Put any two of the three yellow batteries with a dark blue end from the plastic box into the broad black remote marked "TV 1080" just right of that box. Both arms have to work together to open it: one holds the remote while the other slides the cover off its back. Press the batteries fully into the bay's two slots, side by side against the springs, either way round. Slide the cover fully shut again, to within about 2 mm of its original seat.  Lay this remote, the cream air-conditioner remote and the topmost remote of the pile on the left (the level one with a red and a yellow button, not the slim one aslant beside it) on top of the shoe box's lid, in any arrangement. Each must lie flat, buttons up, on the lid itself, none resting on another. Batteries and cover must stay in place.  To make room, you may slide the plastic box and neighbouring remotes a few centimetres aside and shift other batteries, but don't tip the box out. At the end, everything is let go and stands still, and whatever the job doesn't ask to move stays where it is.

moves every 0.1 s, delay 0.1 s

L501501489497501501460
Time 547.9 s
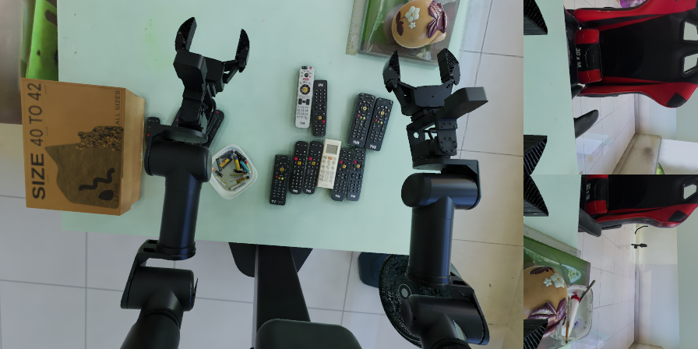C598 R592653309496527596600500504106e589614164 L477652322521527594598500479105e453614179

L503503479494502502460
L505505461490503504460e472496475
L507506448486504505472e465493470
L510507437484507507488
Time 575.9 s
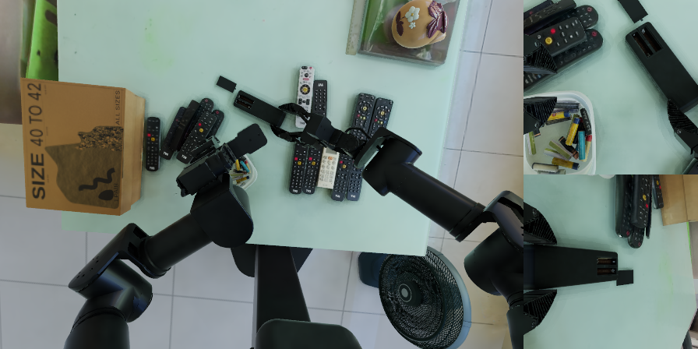C598 R512692271426557536543500590051e602597202 L471674245494599514556515418027e435609181

L494529466496489500500
L497522492499497500500
L499511497e511501490
L500504497e510501491
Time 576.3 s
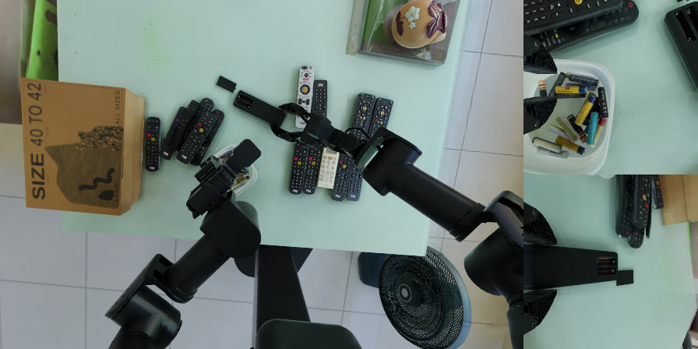C598 R512692271426557536543500590051e602597202 L470683234492599511567513427027e446613165

L499502497
L499502497
L500502497
L499502498
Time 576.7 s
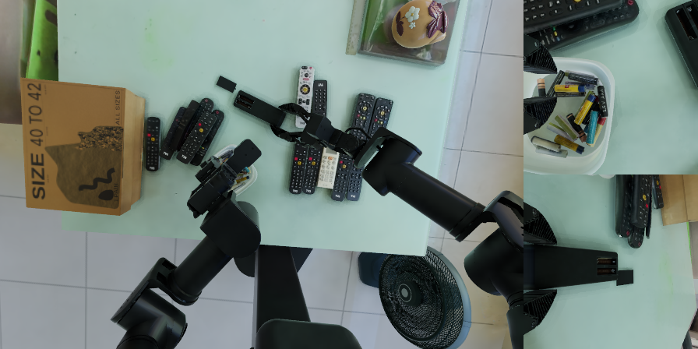C598 R512692271426557536543500590051e602597202 L470684234492599510567513427027e448613163

L499501499
hold
hold
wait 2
L500503500499500499488
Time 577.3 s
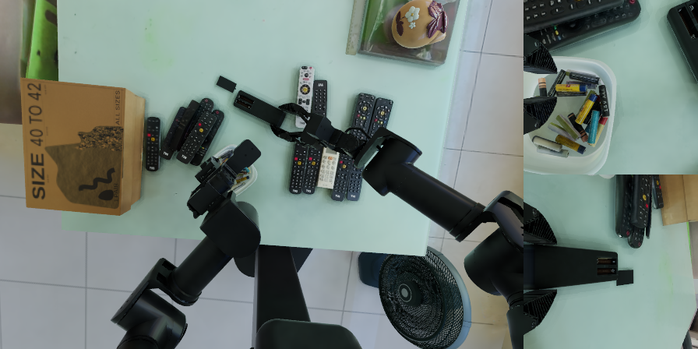C598 R512692271426557536543500590051e602597202 L470684234492599510567513427027e448613163

L500506500498500499488
L499506501499500500491e511501492
L500505502500501499500e513501491
L499507499499500499500
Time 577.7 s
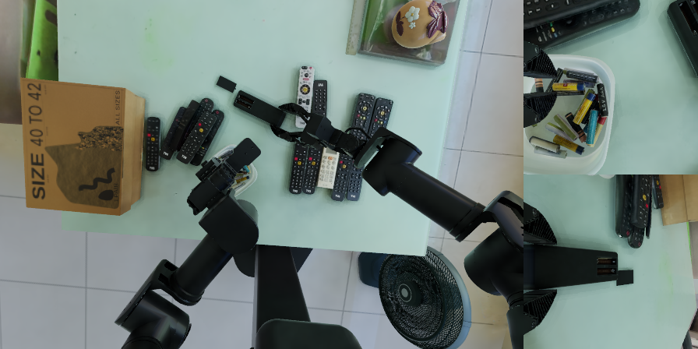C598 R512692271426557536543500590051e602597202 L470686234493599508567511427016e450613162

L498506500
L500505501499500499500
L500504502
L499503503
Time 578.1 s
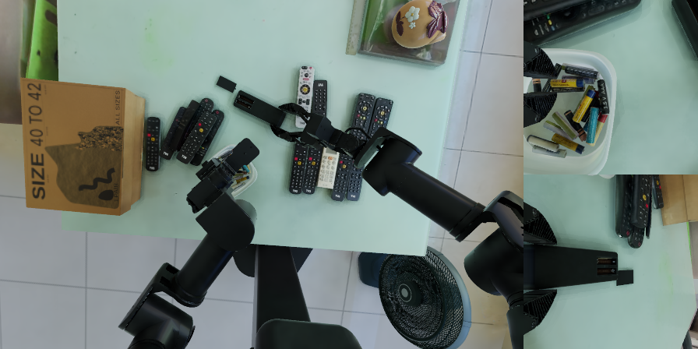C598 R512692271426557536543500590051e602597202 L470689233494600506567509426016e452613160

L500503503
L500503503
L500503503
L500503502
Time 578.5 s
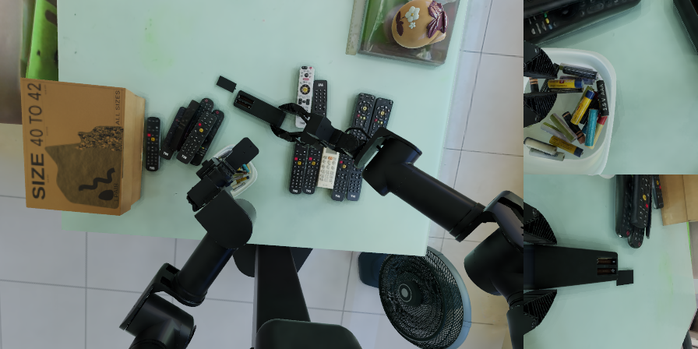C598 R512692271426557536543500590051e602597202 L469690233494600506567508426016e452613160

L500503502
L499503502
L499503501
L500503501
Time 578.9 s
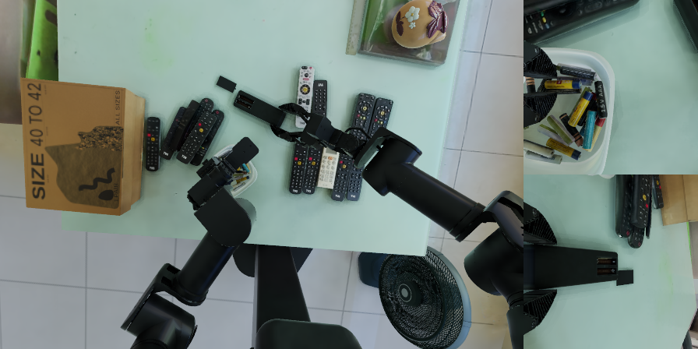C598 R512692271426557536543500590051e602597202 L469692234494600507567509426016e453613160

L500503501
L500502501
hold
L500500500
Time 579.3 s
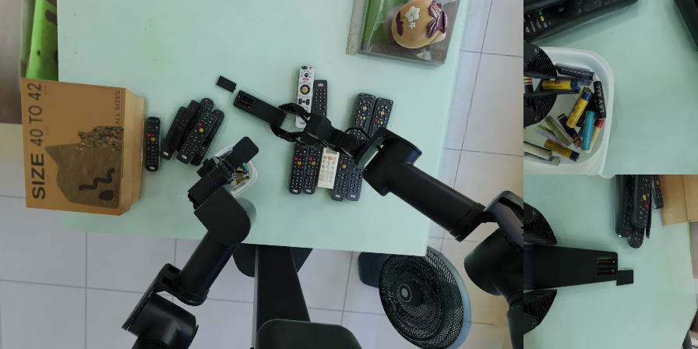C598 R512692271426557536543500590051e602597202 L470692234494600507567509426016e453613160

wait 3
L500500500500500500485
L500500500500500500485
L500500500500500500490
L500500500500500500492
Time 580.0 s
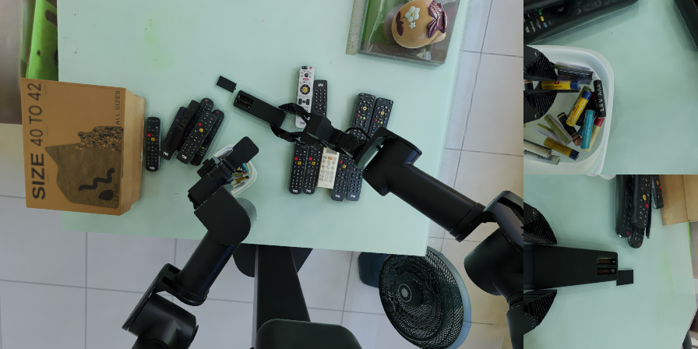C598 R512692271426557536543500590051e602597202 L470692234494600507567509426009e453614160

L500500500500500500492
L500500500500500500492
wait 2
L500491500
L501483499
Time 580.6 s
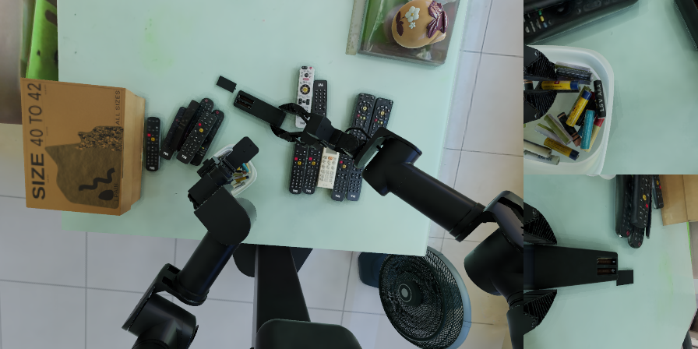C598 R512692271426557536543500590051e602597202 L469692233494600506567508426009e453613161

L502471504501501500492
L503465506501503500492
L506474524500514503492
L509486538499523505492e499502529
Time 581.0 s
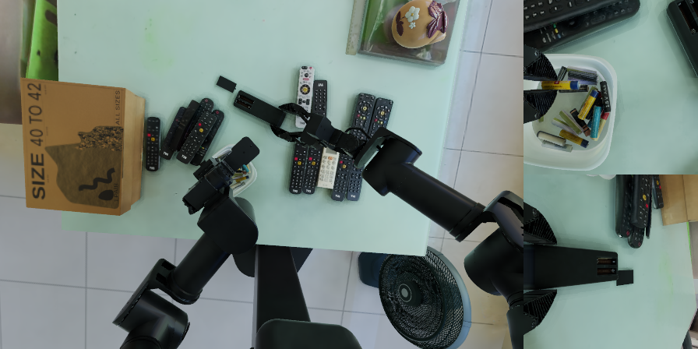C598 R512692271426557536543500590051e602597202 L470682234494600505564508423009e449613164

L509492546498527507492e500501536
L510496545498527507492
L510497547498528507492
L510497546498528507492
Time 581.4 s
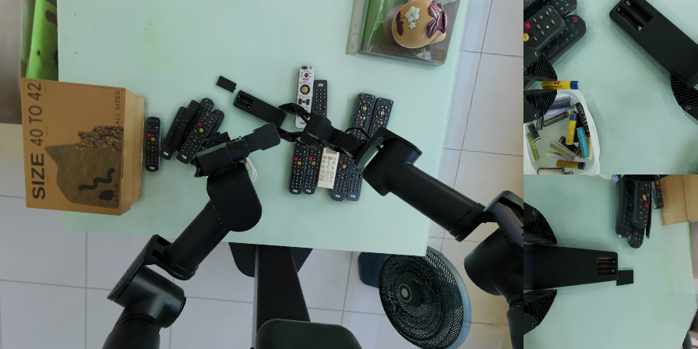C598 R512692271426557536543500590051e602597202 L474680251487599505530508405009e447613178

L509496547498528507492
L509496547498528507492
L509495547498528507492
L509496547498528507492e497483546
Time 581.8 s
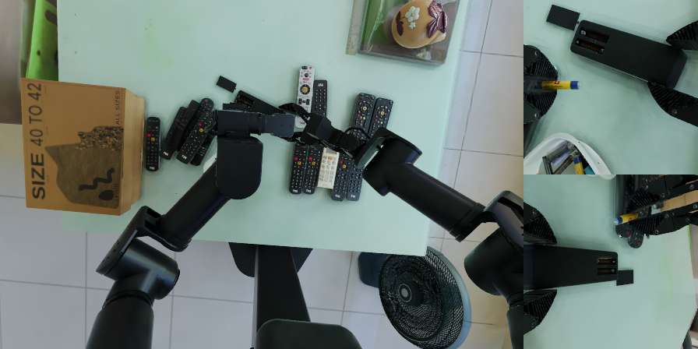C598 R512692271426557536543500590051e602597202 L478680268481598507489505401009e446610194

L507503541498524507492e500483540
L504508536499520506492
L503515519499511503492
L501517507500503501492
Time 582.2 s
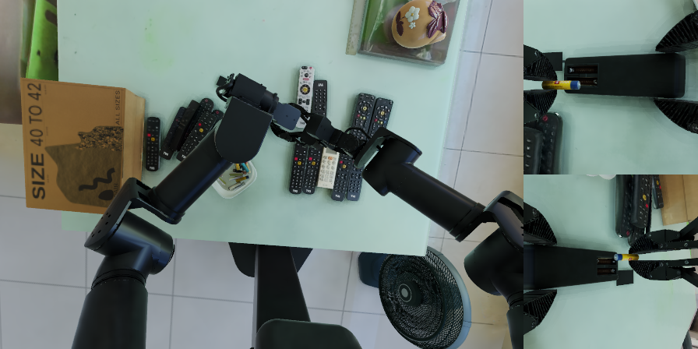C598 R512692271426557536543500590051e602597202 L481682283476596511458500409009e446605207

L501512499
L501504499
hold
hold
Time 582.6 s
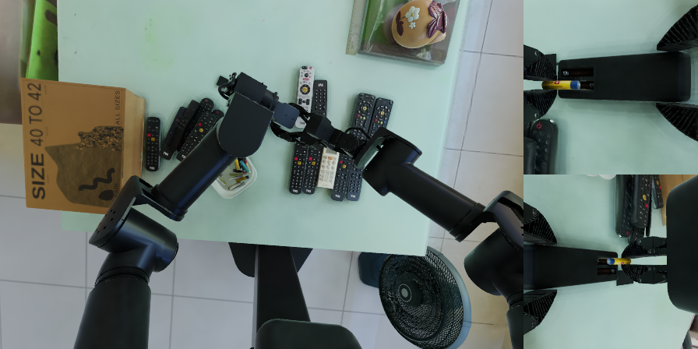C598 R512692271426557536543500590051e602597202 L481686283475596512457500410009e448605208

L502499500
L502499500
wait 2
L501503500
L501506500
L500508500
L499505500
L499504500
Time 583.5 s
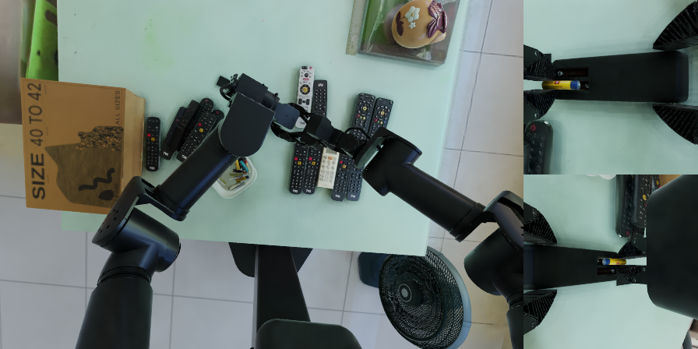C598 R512692271426557536543500590051e602597202 L481688283476596512457500410009e449605208

L499505501
L499504500
hold
L500500501501499500514
